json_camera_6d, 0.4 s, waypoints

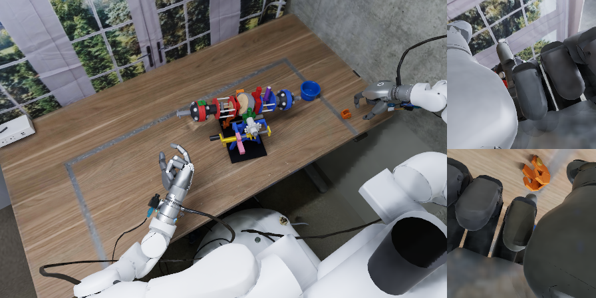R 527 -143 1232, 0 49 87, 28 84 -47, 42, tips -62 -128 237, -60 -180 238, -24 -130 145, -1 -129 144, 15 -131 138. L -176 4 1013, -57 -79 21, 75 -61 -25, 33, tips -56 148 222, -57 189 221, -26 152 124, -7 162 127, 13 158 114. Camera 1093, 0 -50 -87
{"right": {"position": [0.527, -0.143, 1.232], "rotation": [0.961, -0.243, 0.135, 0.278, 0.836, -0.473], "gripper": 0.042, "thumb": [-0.062, -0.128, 0.237], "index": [-0.060, -0.180, 0.238], "middle": [-0.024, -0.130, 0.145], "ring": [-0.001, -0.129, 0.144], "little": [0.015, -0.131, 0.138]}, "left": {"position": [-0.176, 0.004, 1.013], "rotation": [-0.328, -0.014, -0.945, 0.751, -0.611, -0.252], "gripper": 0.033, "thumb": [-0.056, 0.148, 0.222], "index": [-0.057, 0.189, 0.221], "middle": [-0.026, 0.152, 0.124], "ring": [-0.007, 0.162, 0.127], "little": [0.013, 0.158, 0.114]}}

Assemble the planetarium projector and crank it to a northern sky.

{"right": {"position": [0.489, -0.144, 1.306], "rotation": [0.963, -0.225, 0.148, 0.269, 0.837, -0.476], "gripper": 0.045, "thumb": [-0.062, -0.128, 0.237], "index": [-0.059, -0.180, 0.238], "middle": [-0.024, -0.130, 0.145], "ring": [-0.001, -0.129, 0.144], "little": [0.015, -0.132, 0.138]}, "left": {"position": [-0.176, 0.004, 1.013], "rotation": [-0.327, -0.014, -0.945, 0.751, -0.610, -0.251], "gripper": 0.034, "thumb": [-0.056, 0.148, 0.222], "index": [-0.057, 0.189, 0.221], "middle": [-0.026, 0.152, 0.124], "ring": [-0.007, 0.162, 0.127], "little": [0.013, 0.158, 0.114]}}
